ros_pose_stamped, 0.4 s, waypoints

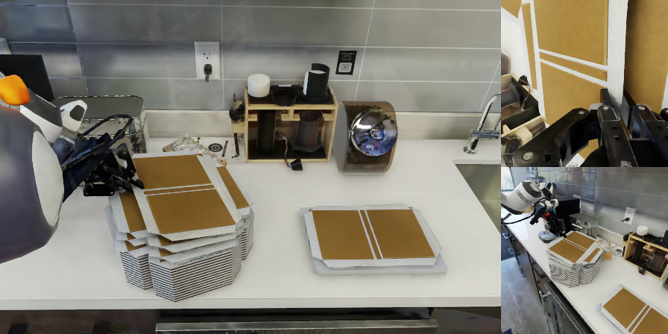R 562 33 192, 27 -61 -75, -31 68 -66, 14. Camera -106 -212 777, 79 1 -62, 3 -100 2
pose: {position: {x: 0.5622, y: 0.0327, z: 0.1921}, orientation: {x: -0.196, y: 0.914, z: -0.347, w: 0.071}}
gripper: {position: 0.0142}

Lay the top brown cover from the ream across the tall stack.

pose: {position: {x: 0.5596, y: 0.0315, z: 0.1801}, orientation: {x: -0.194, y: 0.920, z: -0.332, w: 0.070}}
gripper: {position: 0.0000}
